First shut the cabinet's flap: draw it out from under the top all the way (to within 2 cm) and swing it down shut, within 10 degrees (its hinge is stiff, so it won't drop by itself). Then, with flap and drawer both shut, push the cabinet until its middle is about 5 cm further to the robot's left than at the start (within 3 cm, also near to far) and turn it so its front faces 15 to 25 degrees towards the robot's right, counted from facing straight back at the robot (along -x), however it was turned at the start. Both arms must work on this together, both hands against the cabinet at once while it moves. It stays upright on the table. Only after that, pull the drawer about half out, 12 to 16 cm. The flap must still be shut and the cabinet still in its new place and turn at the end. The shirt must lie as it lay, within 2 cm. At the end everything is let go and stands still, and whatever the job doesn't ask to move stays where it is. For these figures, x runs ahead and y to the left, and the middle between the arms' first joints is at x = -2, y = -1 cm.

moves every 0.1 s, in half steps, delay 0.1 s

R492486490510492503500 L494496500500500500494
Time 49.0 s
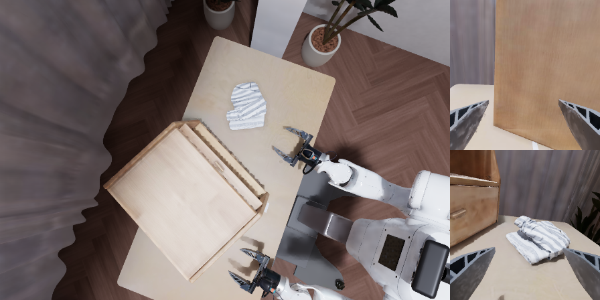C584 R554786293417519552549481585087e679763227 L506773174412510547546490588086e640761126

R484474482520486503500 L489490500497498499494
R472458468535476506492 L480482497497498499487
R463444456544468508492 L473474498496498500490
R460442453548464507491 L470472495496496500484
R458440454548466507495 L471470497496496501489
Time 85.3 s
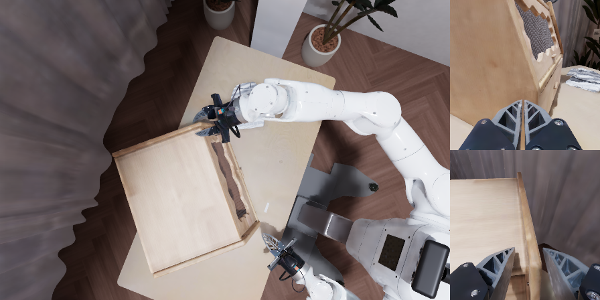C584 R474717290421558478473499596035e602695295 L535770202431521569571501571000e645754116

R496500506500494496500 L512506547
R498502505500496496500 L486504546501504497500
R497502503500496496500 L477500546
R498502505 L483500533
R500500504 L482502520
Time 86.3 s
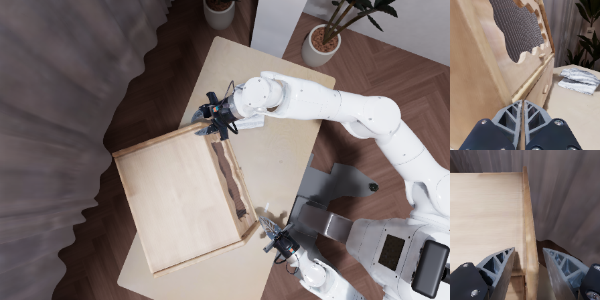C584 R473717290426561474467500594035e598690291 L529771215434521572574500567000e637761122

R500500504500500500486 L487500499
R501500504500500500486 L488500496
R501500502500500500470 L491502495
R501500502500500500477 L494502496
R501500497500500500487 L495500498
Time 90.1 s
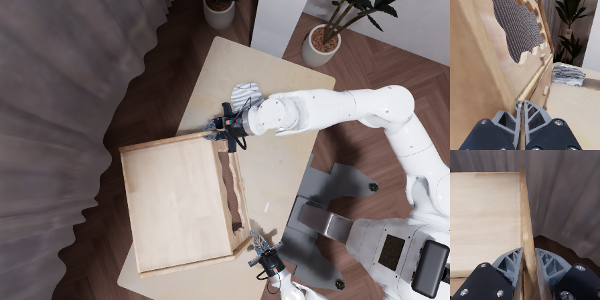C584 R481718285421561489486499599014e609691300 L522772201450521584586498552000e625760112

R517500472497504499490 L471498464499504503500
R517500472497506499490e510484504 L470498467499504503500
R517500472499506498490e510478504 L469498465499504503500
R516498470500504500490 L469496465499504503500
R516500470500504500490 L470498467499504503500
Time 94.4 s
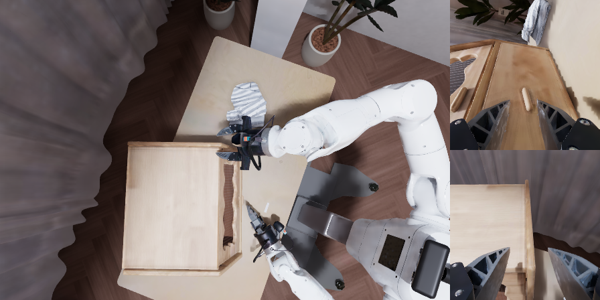C584 R492705275421562501501500600048e614679300 L519789225448515584511599489035e611764116

R498500505 L510512520496504506500
R498500505 L506506504
R498500505 L509506505
R498500505 L509504505
R498500505 L509504505
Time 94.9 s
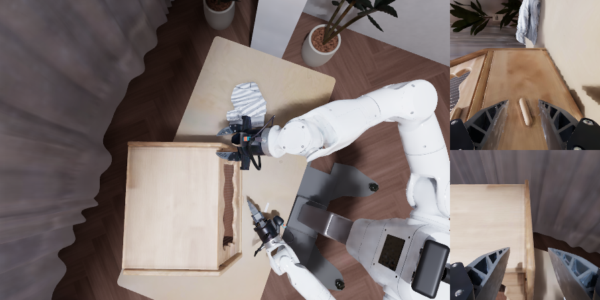C584 R492705276421562501502500600048e614679300 L519790227448515584507599487035e609765118

L509504505
L509504505
L509504505
L506502504
L503502503
hold
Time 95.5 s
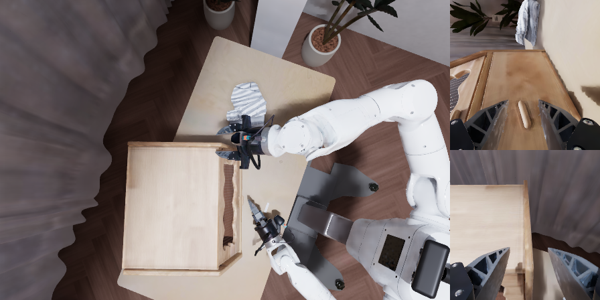C584 R492705276421562502502500600048e614679300 L520790227449515585508599487035e609765118

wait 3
L487500501
L473500502
L468500500500500500494
L470500499500498500494
L478500498500498500490
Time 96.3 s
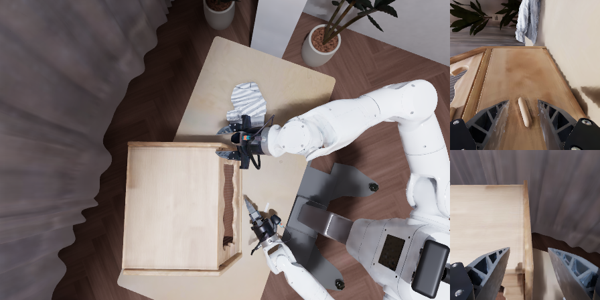C584 R492705276421562502502500600048e614679300 L516791228449515585508599487032e606766120

L483498500500500500493
L488500498500500500491
L490500497500500500494
L495500498500500500478
L495498498500500500481
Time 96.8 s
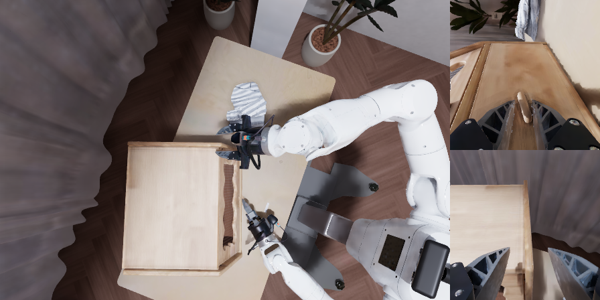C584 R492705276421562502502500600048e614679300 L513791228449516585509599487016e604766121

L495496498500500500487
L495496498500498500487
L495496498499498503487
L503496497
L510496498
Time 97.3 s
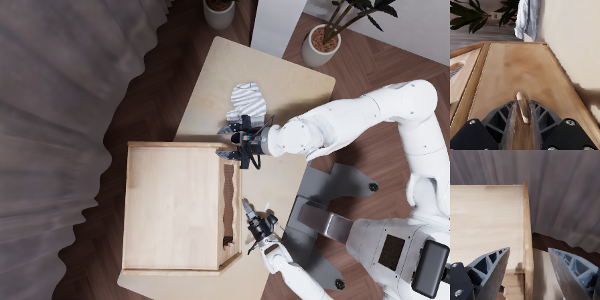C584 R492705276421562502502500600048e614679300 L513791228449516584509599487014e606766120

L532496498
L546496497
L566496498
L578496497
L585496497
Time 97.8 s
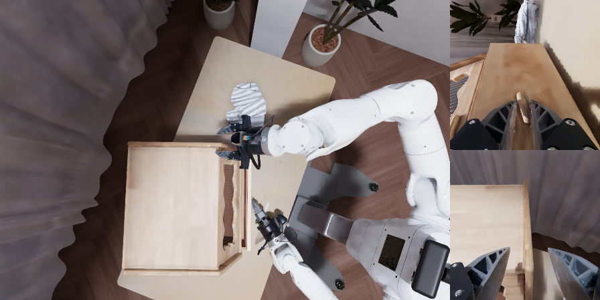C584 R492705276421562502502500600048e614679300 L527791228448516584508599487014e613764117

L585496497
L578496497
L569496496
L551496497
L535496497
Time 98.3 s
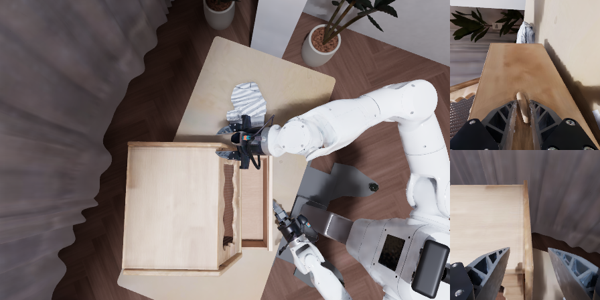C584 R492705276421562502502500600048e614679300 L545791228449516584509599487014e624760112

L518496497
L510496498
L501496497
L499496498
L499496496
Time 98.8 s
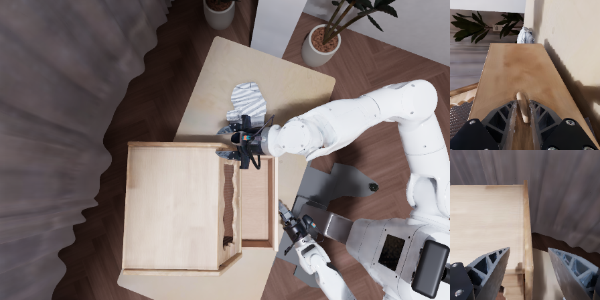C584 R492705276421562502502500600048e614679300 L549791228449516584509599487014e626759111

L499496496
L497496497
L497496497
L497496497
L497496497
L497496497
L497496497
L497496497
L497496497
L497496497
L497496497500500500514
L497496497501500502511
L497496497501500502508
L497500499
hold
L497502497
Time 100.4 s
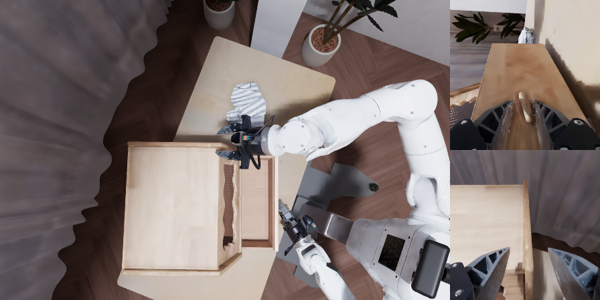C584 R492705276421562502502500600048e614679300 L549790227449515585508599487024e627758110

L502498488500500500516
L509494479500500500516
L518488465500500500509
L525486456
L523488461
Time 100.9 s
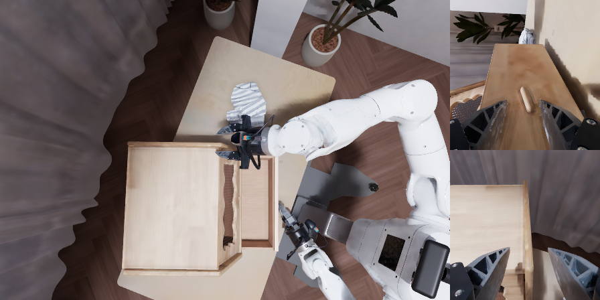C584 R492705276421562502502500600048e614679300 L551789222449515585508599487039e628756106

L518490469
L509492479
L504496488
L500498496
hold
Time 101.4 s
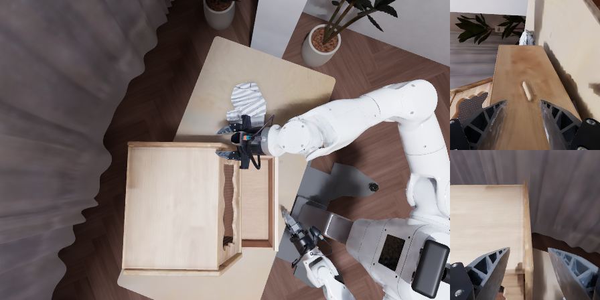C584 R492705276421562502502500600048e614679300 L555787217449515585509599487039e630750101

hold
hold
hold
hold
hold
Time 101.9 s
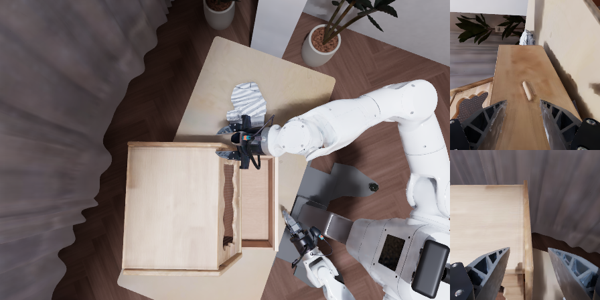C584 R492705276421562502502500600049e614679300 L555787217449515585508599487039e630750101

hold
hold
hold
hold
hold
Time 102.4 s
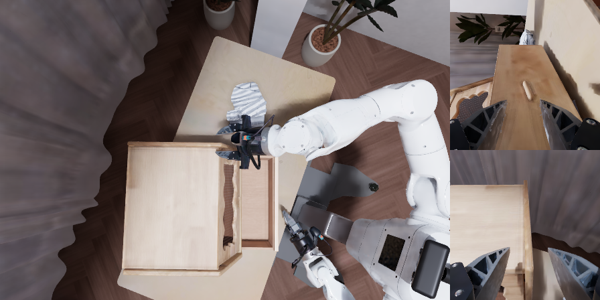C584 R492705276421562502502500600049e614679300 L555787217449515585508599487039e630750101

hold
hold
hold
hold
hold
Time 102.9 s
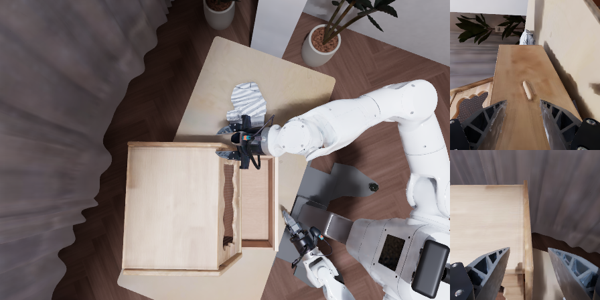C584 R492705276421562502502500600049e614679300 L555787217449515585508599487039e630750101

done
